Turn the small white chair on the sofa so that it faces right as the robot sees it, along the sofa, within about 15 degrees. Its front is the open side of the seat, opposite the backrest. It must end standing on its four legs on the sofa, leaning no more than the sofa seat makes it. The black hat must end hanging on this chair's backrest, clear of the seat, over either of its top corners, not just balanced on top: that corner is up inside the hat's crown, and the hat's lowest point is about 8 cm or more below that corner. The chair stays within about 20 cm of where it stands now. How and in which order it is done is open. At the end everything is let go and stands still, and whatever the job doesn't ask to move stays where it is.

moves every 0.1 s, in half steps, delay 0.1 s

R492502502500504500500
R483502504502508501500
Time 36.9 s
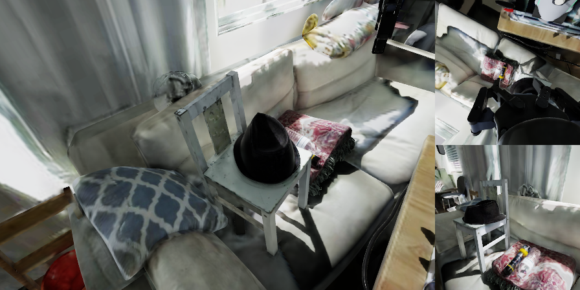C543 R589555383521597513459520411088e662457297

R460506508503520502500
R439508511503530502500
R412510516504540505500
R396512520504546505500
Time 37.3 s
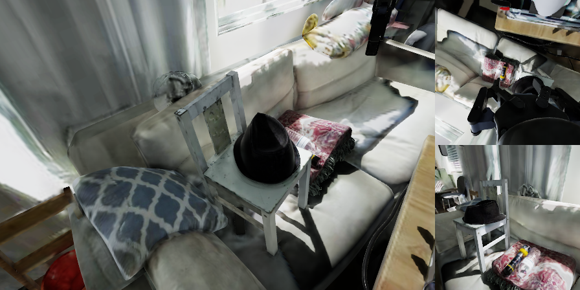C543 R584556383521597512449522417088e659456300

R412512520502538504500
R410512524502540504500
R406512526501544506500
R420508523501538506500
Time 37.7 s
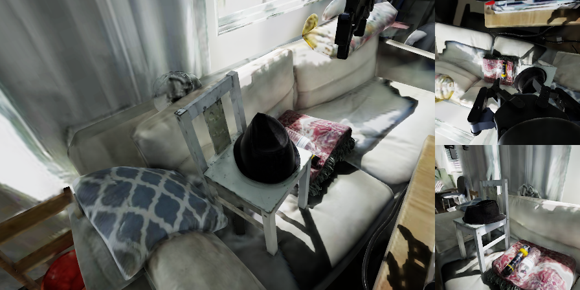C543 R572558385521597511434522428088e649455307

R414510524501540506500
R407512524502544504500
R421508521502538504500
R413510521502540504500
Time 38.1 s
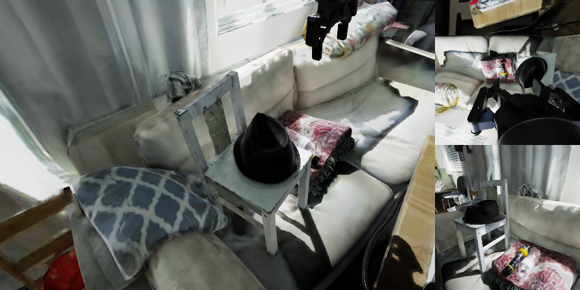C543 R561560387521597509421522442088e641455314

R409510521502544504500
R423506518501538503500
R418508517501540503500
R413510519501544503500
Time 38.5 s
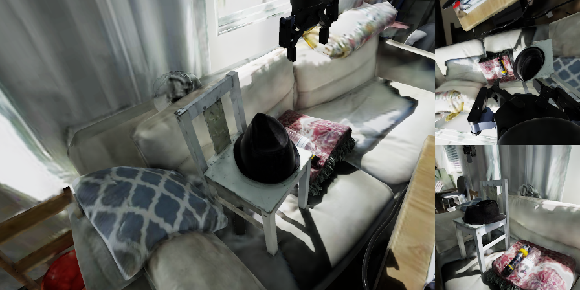C543 R550562390519598508412521458088e633457321

R428506514499538502500
R419508513499540502500
R412508513499544502500
R424506509499538502500
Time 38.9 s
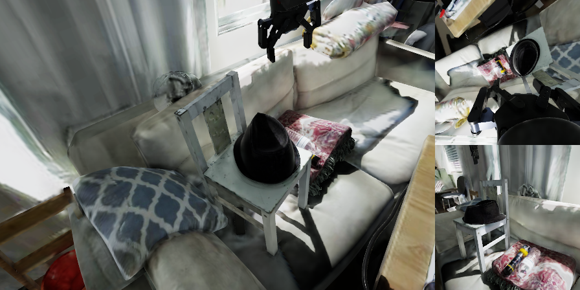C543 R540564392518598507405519476088e625459327

R416508509499540502500
R409510509499544502500
R422506508499538502500
R415508511499540502500
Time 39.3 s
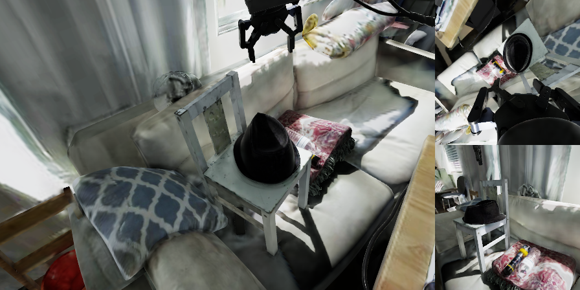C543 R529565394517598505402517495088e618463332

R410510512499544502500
R424506509497538501500
R415508511499540502500
R411510515499544502500
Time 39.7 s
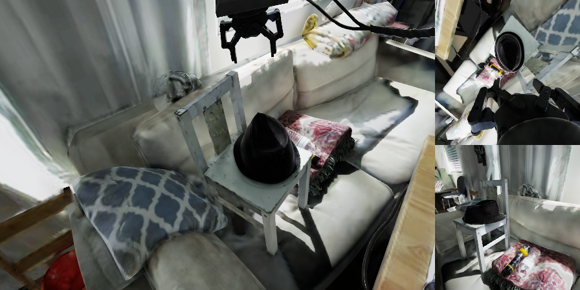C543 R519567395516599503402515512088e610468337

R424508512500538500500
R418510515500540500500
R411512515500544500500
R423508513499538502500
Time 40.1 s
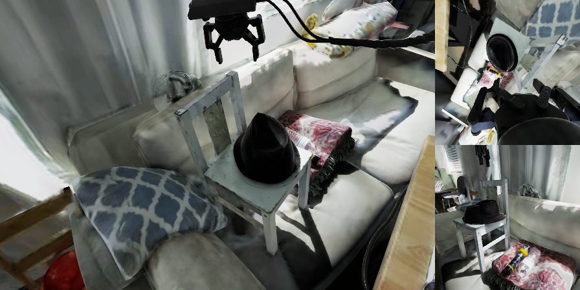C543 R508569397514599502406513531088e603475341

R419508513499538502500
R423508513501538503500
R426506513502536501500
R443504509500528500500
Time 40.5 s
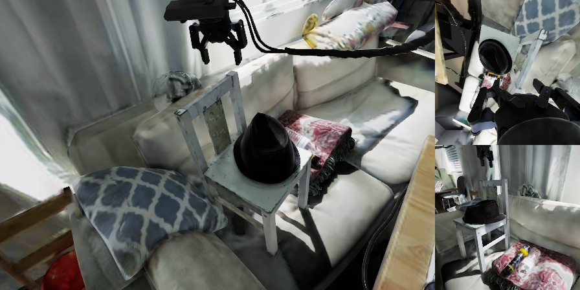C543 R498570399512599501412510547088e595482344

R448504508498524499500
R454504506498522499500
R458502507500520500500
R462502504500518500500
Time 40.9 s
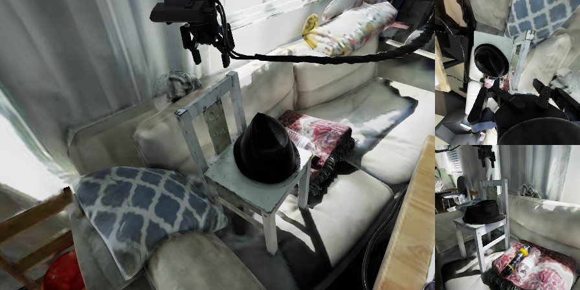C543 R492571401512599501417510556088e590489345

R466502502499516502500
R471500501497514501500
R476498501498514499500
R476498501498514499500
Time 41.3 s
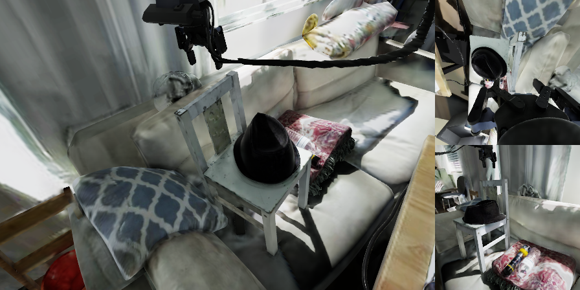C543 R489572401511599501421509560088e587493346

R476498501498514499500
R479500499498510499500
R485500498498508499500
R490498496
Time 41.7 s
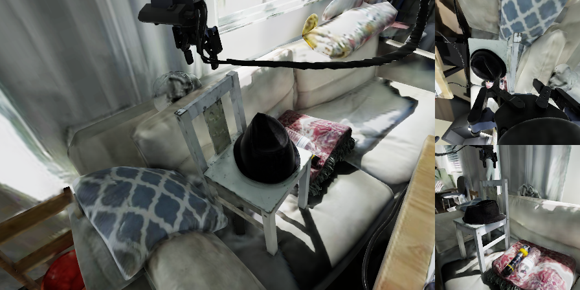C543 R486572402511599501423508563088e585497346

R493496496
R496496495
R496496495
R496498495
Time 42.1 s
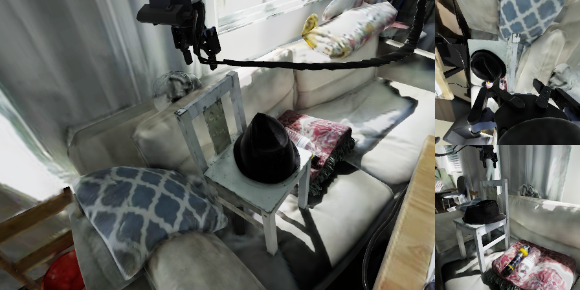C543 R486572402512599500424509564088e584498346

R497498498
hold
hold
hold
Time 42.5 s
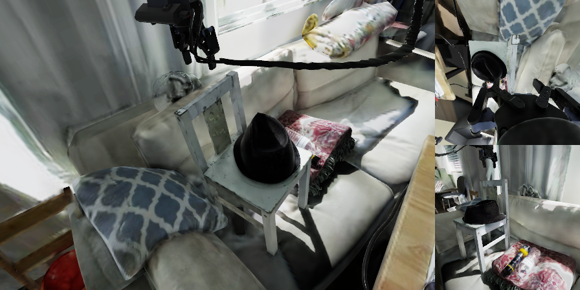C543 R485572401512599500425509565088e584500346

hold
hold
hold
R504512500500500500467
R506524501500500500467
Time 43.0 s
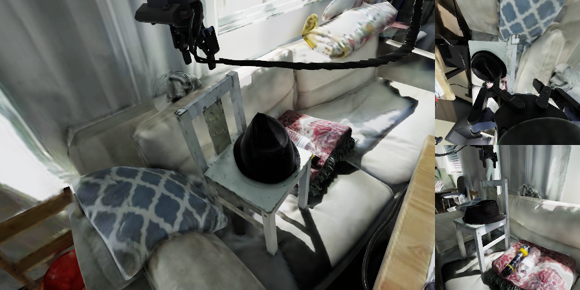C543 R485572401512599500425509565085e583500346

R511554502500500500470
R515580502502500501481
R512576503502500501491
R516582501
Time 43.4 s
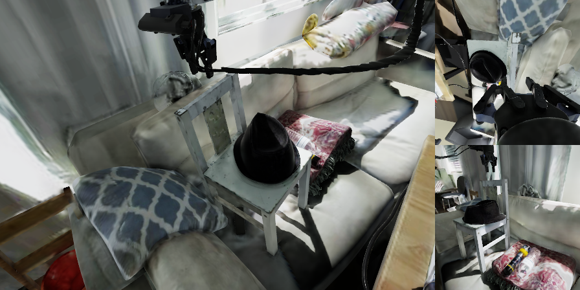C543 R486580402513599500425510565055e583500347

R518584502
R516570501
R516572501
R514568500
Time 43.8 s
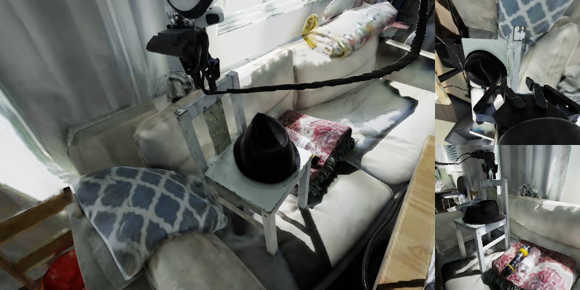C543 R488591402514599500425510565055e583501347

R513562499
R511550497
R510542499
R508534498
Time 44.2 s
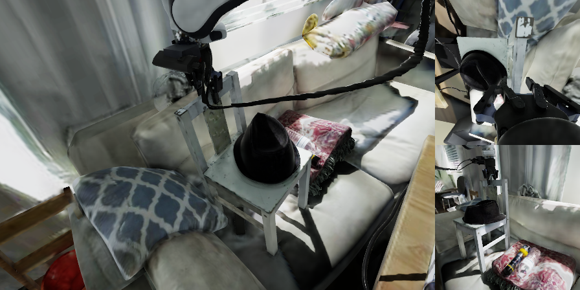C543 R489599402514599500425511566055e583502348

R507530500
R507528500
R507526500
R507526500
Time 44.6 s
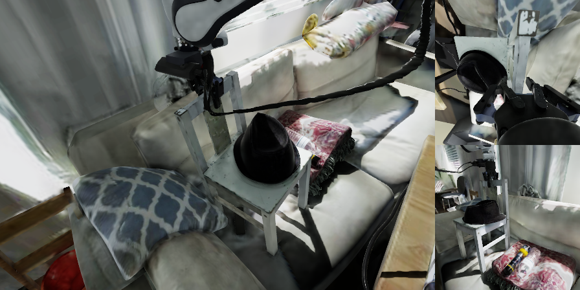C543 R490603402514599500425510566055e583503348

R506526499
R506524499
R506518499501500503485
R504512498501500503485
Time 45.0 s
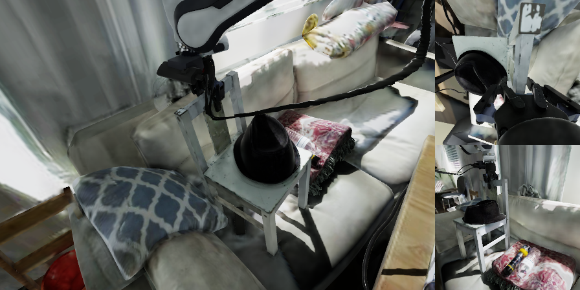C543 R490606402514599500425511566052e582504348

R503508499500500504488
R503506499
R503506499
R504506498
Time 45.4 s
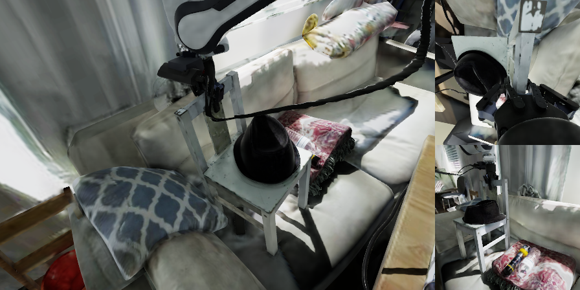C543 R490606402513599500426510566040e582504348

R505504496
R504500493
R505498492
R507498493
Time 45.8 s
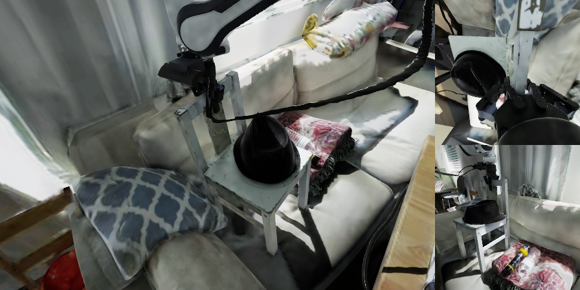C543 R490607403512599500425509566040e583503348

R507498493
R506498494500498500460
R503498495501498498460
R503498495501500498463
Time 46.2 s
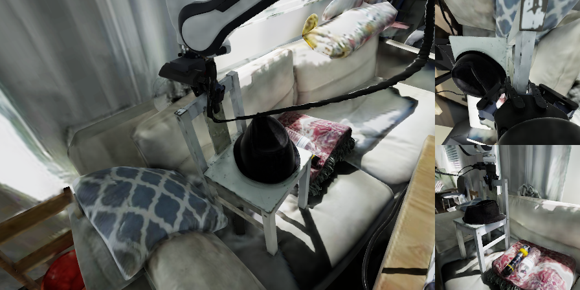C543 R490607402511599500425509566027e583502348

R501500498501500498473
R500500500501500498481
R499500502501500498481
R499500502501500498481
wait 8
R501496498
R505490496
R512478489
R519464481
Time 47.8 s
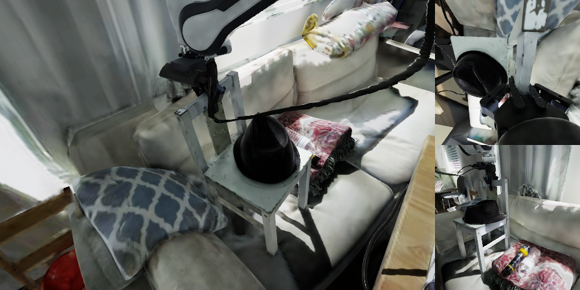C543 R491607402512599500425509566019e584501348

R524440477
R525418475
R518400483
R515382488
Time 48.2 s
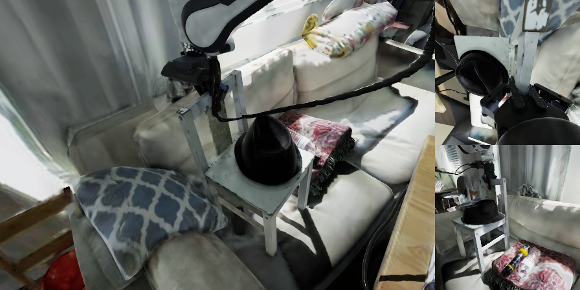C543 R493604399512599499425510566018e586497347

R514382492
R518390495
R520410494
R521430492
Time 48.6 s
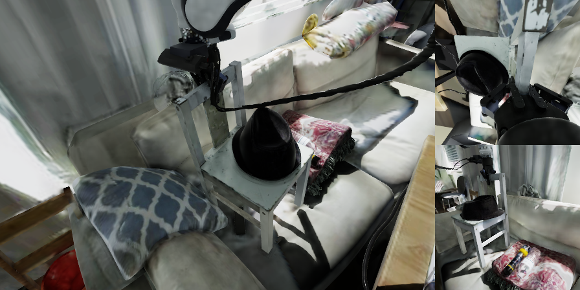C543 R492595399510600501425507566018e588493346

R519442493
R518446495
R515446495
R515444495
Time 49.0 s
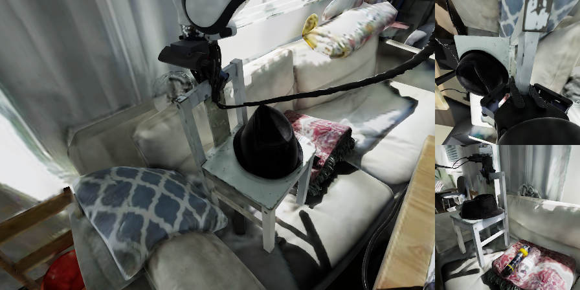C543 R493594398511599500425508566018e588491345

R512446496
R512458496
R509478496
R504498498
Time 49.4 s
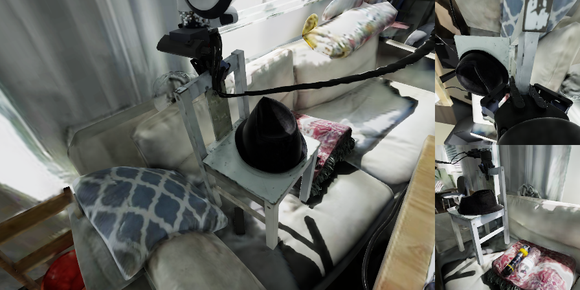C543 R495586397512599500425509566018e590489344

R499514502
R498518503
R495516504
R495514504
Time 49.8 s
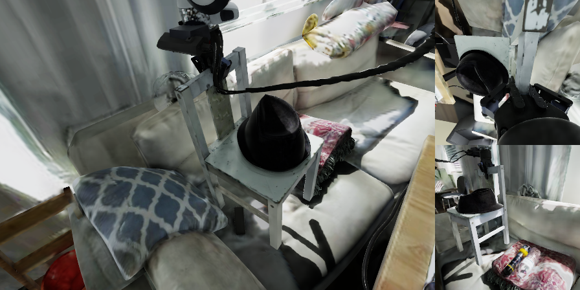C543 R496587397513599500425510566018e590488344

R492508505
R491502504
R489498503
R489496503
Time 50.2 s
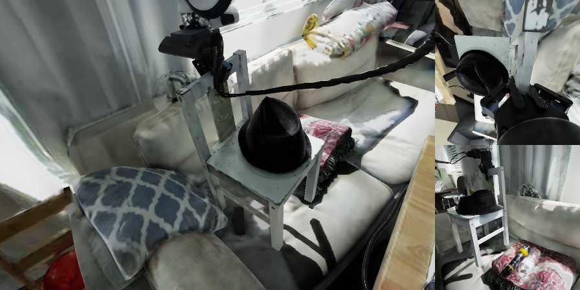C543 R496588397513599500426510566018e590489344

R491498504
R495498504
hold
hold
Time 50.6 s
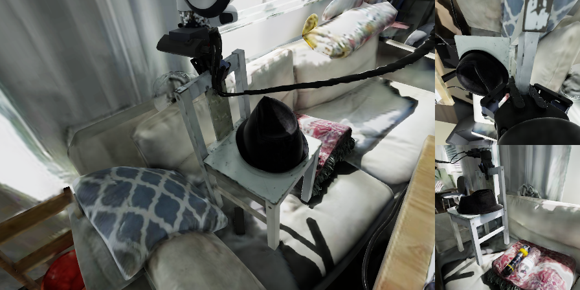C543 R495587398512599500426509566018e589489344

hold
hold
hold
hold
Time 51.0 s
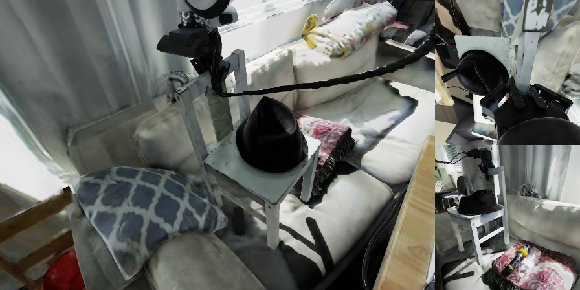C543 R495588398512599500426509566018e589489344

hold
R501490498
R503480499499498502490
R506458499501496503490
R513436499
R529406499498490503490
R544382497498486503490
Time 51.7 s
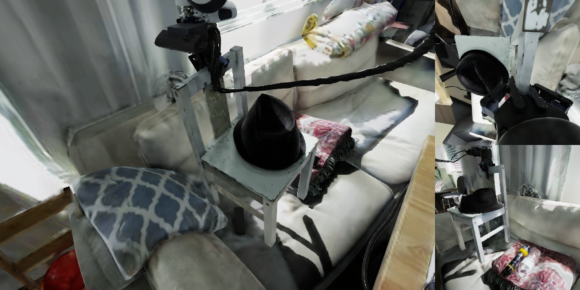C543 R493583399510599501424507565018e591487343

R564372495495478504490
R580374493495472504490
R591394486493466503490
R595414480493460503490
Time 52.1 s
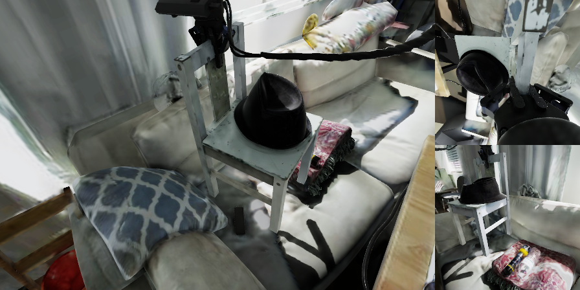C543 R498565401506600501416505554018e597479341

R587440467493456503490
R576458458493454503490
R561474451494452501490
R549482448496450502490
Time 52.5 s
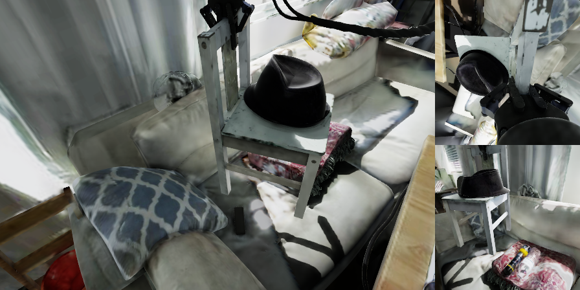C543 R507556398505600498406506534018e606472338

R537490445499448502490
R528494444501448503490
R520496446502450504490
R517496447502450504490
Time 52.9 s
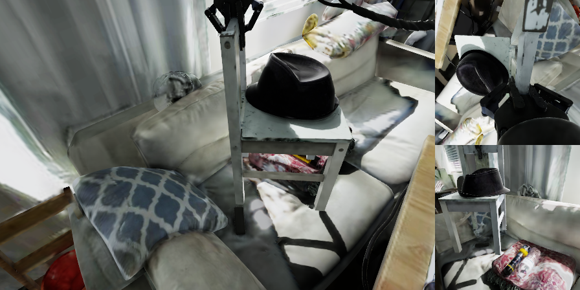C543 R509556390506600497401506508018e610468335

R514496452502450501490
R511496453502450501490
R506496457500450500490
R502496459500450500490
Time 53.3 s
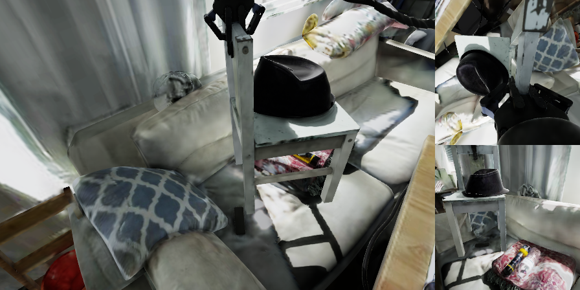C543 R509556382507600496402506482018e611467333

R496498457499450497490
R492500457500450496490
R485506453499450494490
R478512453500450493490
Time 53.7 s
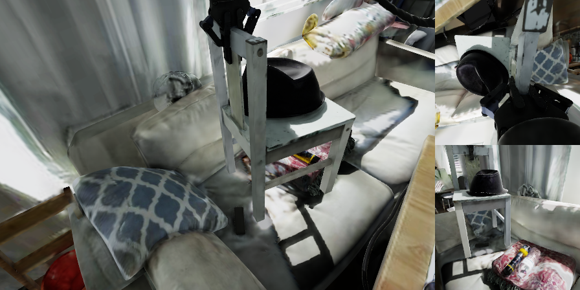C543 R507557375508600495410505457018e610467332

R468524454501452491490
R458534457502454489490
R451550465502458489490
R448564474505462489490
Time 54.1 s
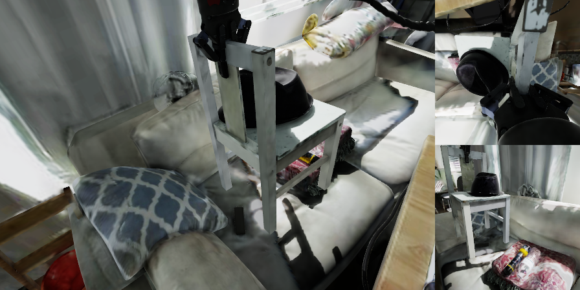C543 R502562365513599493423506437018e606469332

R459552491505472492490
R464560501507480493490
R468564506507484493490
R471560508509488494490
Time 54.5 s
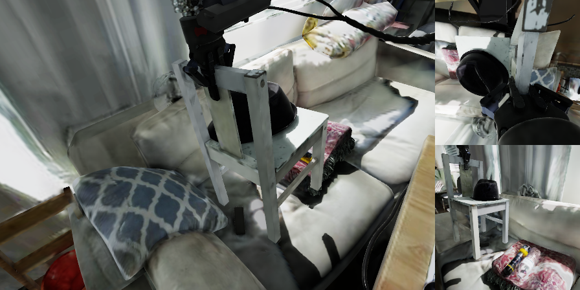C543 R497572361518598493432507427018e599475334

R474570507509490496490
R474578507508492498490
R476570508510492499490
R482576510510494499490
